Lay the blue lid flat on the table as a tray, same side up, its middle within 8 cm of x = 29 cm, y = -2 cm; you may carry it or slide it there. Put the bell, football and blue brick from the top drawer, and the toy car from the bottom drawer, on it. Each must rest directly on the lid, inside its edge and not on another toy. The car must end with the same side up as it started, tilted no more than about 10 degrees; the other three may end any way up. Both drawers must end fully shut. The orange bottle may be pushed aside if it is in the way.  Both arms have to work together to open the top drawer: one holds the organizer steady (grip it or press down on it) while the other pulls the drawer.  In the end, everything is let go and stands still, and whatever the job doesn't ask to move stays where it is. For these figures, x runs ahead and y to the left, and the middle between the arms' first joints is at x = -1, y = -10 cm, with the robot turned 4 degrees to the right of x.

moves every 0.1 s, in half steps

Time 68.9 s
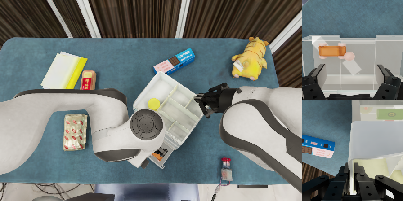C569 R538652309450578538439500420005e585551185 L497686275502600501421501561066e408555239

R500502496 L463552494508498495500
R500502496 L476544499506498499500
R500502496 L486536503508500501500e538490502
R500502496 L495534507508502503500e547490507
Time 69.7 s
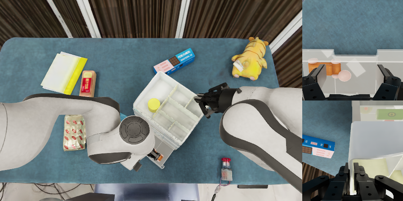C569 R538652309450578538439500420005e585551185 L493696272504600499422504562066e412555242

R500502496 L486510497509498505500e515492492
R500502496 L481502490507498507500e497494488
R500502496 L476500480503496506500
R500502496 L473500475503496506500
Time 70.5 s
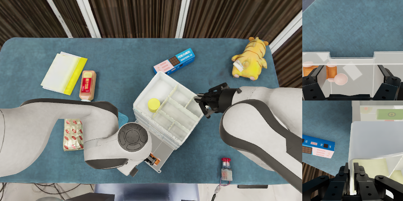C569 R538652309450578538439500420005e585551185 L489698268500600499422501562066e412554240

R500502496 L489502487e474508503
R500502496 L500488496
R500502496 L508474501
R500502496 L523454506
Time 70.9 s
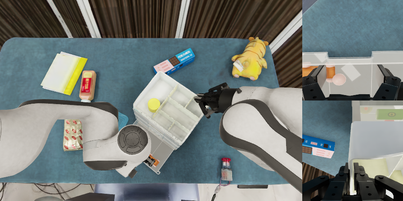C569 R538652309450578538439500420005e585551185 L488698268499600500422499562066e411554239

R500502496 L537440510
R500502496 L552428513500494496500
R500502496 L558422512500494496500e445528516
R500502496 L543442508e457524515
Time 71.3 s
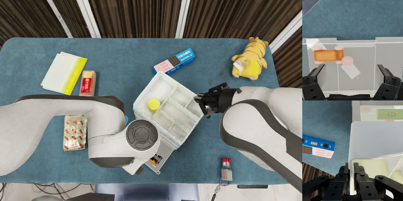C569 R538652309450578538439500420005e585551185 L494688270498600501422498563066e406556240

R500502496 L526462503
R500502496 L512482497498496496500
R500502496 L505492491
R500502496 L503494492
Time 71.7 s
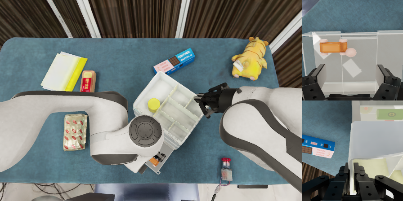C569 R538652309450578538439500420005e585551185 L496686271499600500422499563066e403558241

R500502496 L503496494
R500502496 L503496494
R500502496 L503496494
R500502496 L502496496
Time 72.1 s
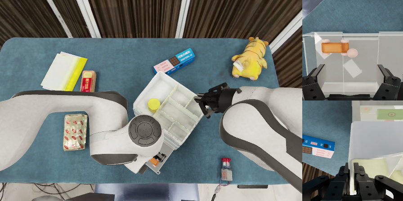C569 R538652309450578538439500420005e585551185 L496685271500600500421500561066e402558241

R500502496
R500502496
R500502496
R500502496
R500502496
R500502496 L498502502
R500502496 L498502502
R500502496 L498502502
R500502496
R500502496
R500502496 L496524496
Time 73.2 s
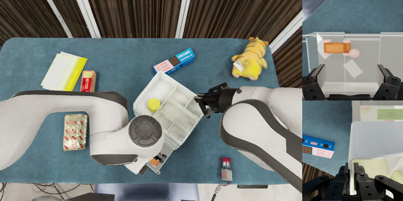C569 R538652309450578538439500420005e585551185 L497685270500600499421501561066e401559242

R500502496 L495546488
R500502496 L496566484
R500502496 L496580482
R500502496 L499574490
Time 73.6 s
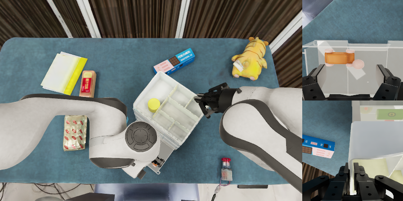C569 R538652309450578538439500420005e585551185 L496693266502600497421504561066e404559244

R500502496 L500564498507502505500e589484521
R500502496 L501548510509502505500e576486516
R500502496 L502538516508500503500
R500502496 L504530522508500503500
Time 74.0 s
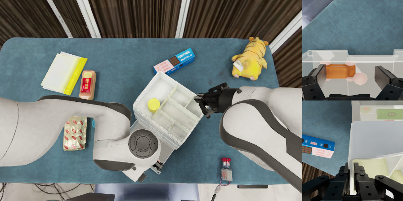C569 R538652309450578538440500420005e585551185 L495700264500600498421502561066e412558248

R500504496 L506530517
R500502498 L508528517
L510526517e538504518
L506520517e530502513
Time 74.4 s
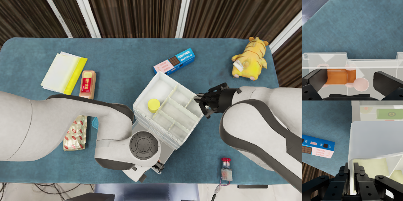C569 R538652309450578538440500420005e585551185 L495703264500600498421502562066e415559250

L502512518
R502504498 L496508521
R502504498 L488508521
R502502498 L483508526
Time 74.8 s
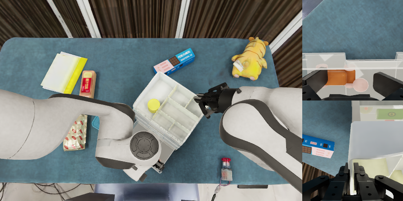C569 R538652309450578538440500420005e585551185 L496704265501600499421501561066e416559251

R502502498 L479508528
R502502498 L473506533
R502502498 L470506535
R502502498 L466506538
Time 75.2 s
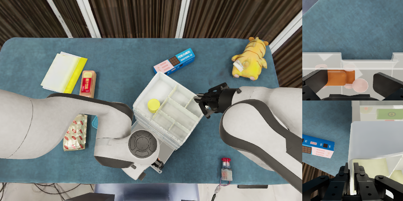C569 R538652309450578538440500420005e585551185 L494704266501600499420501560066e415560251

R502502498 L466506538
R502502498 L464506538
L464504536e481500494
L463504534e481502494
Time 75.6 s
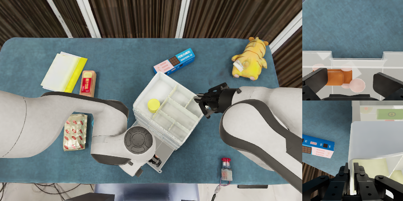C569 R538652309450578538440500420005e585551185 L492704269501600500420501560066e413560250

L463504534
L465506532
L467506530
L469496529
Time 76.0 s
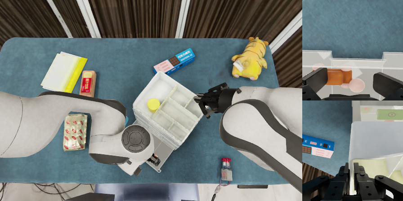C569 R538652309450578538440500420005e585551185 L491704269502600500420502560066e412560250

L469486529500504504500
L469478527500504504500
L468474525501504506500
L477480514499502506500
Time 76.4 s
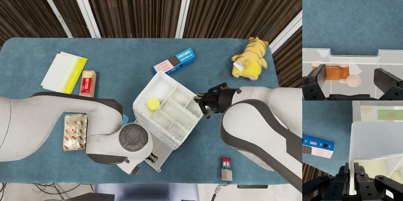C569 R538652309450578538440500420005e585551185 L491701271502600501421501561066e409559247

L490484505
L504488498
L512492495
L515494490
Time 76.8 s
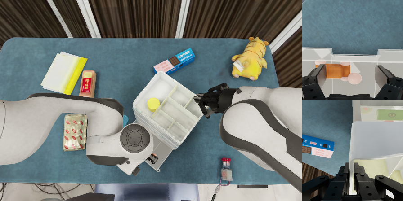C569 R538652309450578538440500420005e585551185 L490699270500600501421499561066e408558245

L513496493e503504508
L517498490e503506512
L521498488
L525498485
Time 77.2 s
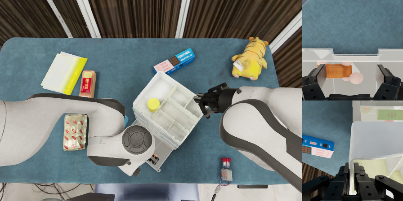C569 R538652309450578538440500420005e585551185 L491699270500600502421499562066e409558245

L528498483
L528496483
L523498488
L515498494
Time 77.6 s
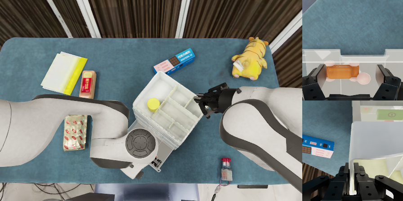C569 R538652309450578538440500420005e585551185 L493699268500600502422499562066e410558246

L512498499
L510498499
L510498499
L510498501
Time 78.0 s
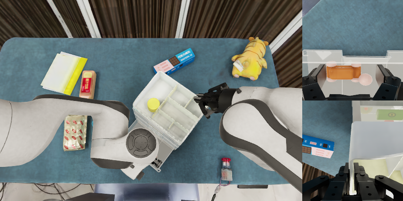C569 R538652309450578538440500420005e585551185 L494698267500600501421500561066e410558246

L508498503
L507498505
L502500504
hold
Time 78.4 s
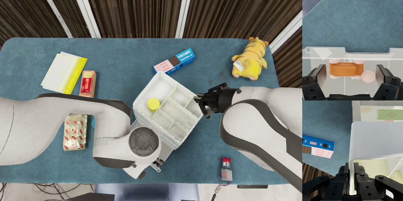C569 R538652309450578538440500420005e585551185 L495698267500600500421500561066e410559247

L496502502
hold
hold
hold
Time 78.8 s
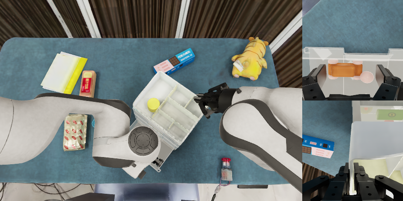C569 R538652309450578538440500420005e585551185 L495698267500600500420500561066e410559247

hold
hold
L508504497498506496500
L517510492493512493500
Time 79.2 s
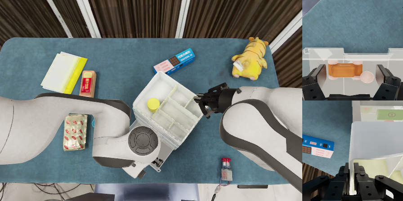C569 R538652309450578538440500420005e585551185 L495698267500600499422500562066e410559248

L517516492493510493500
L515522490495506492500
L514520484495502494500
L514520484497502494500
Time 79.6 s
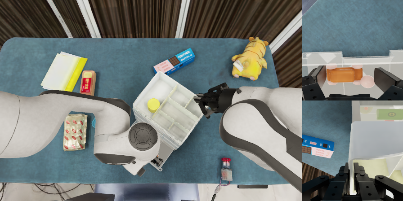C569 R538652309450578538440500420005e585551185 L495701267501600496423503564066e411561251

L513518489
L512516495501502494500
L512516497503500494500e502516522
L510518495
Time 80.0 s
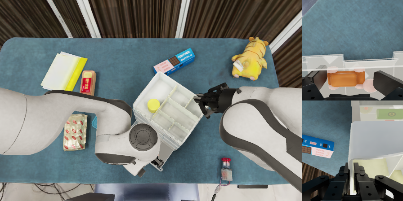C569 R538652309450578538440500420005e585551185 L496703267501600496424504565066e412561252

L508518495
L508514495
L506510497
L503508494
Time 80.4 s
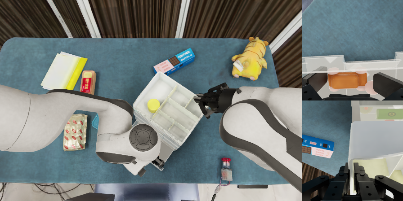C569 R538652309450578538440500420005e585551185 L497704267502600496425504566066e412563254

L501508492
L501508492
L501508492
L501508492
L501508492
L501508492
L501508492
L501508492
L501508492
L501508492
L501502492
L501494490
L501486490
L501480490
L499474490
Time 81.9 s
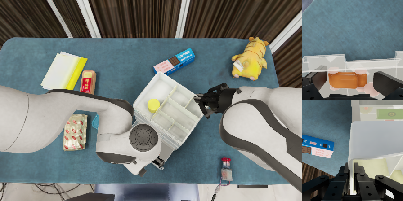C569 R538652309450578538440500420005e585551185 L497703267503600497425504566066e412562253

L495472488
L493472489
L491474491e464500484
L491480495e467504489
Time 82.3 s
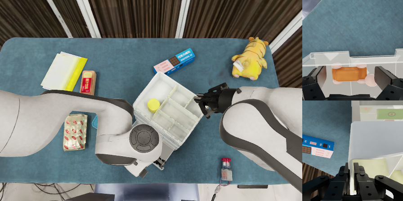C569 R538652309450578538440500420005e585551185 L498699267503600497424504565066e409562251

L492484499
L496490502
L497492506
L501494512
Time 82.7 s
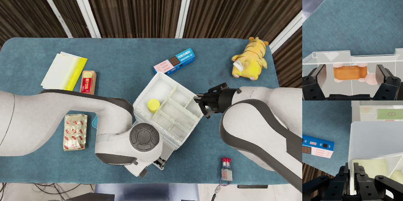C569 R538652309450578538440500420005e585551185 L498698267503600497424505565066e407563252

L506492515
L505492512
L505494508
L504496502
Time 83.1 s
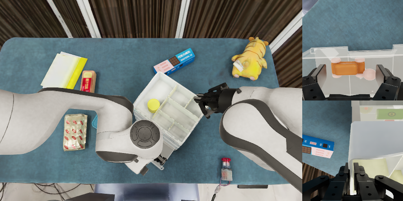C569 R538652309450578538440500420005e585551185 L499697269504600497424505565066e407563252

L502496500
L502496500
hold
L502496500
L502496500
L502496500
L502498502
hold
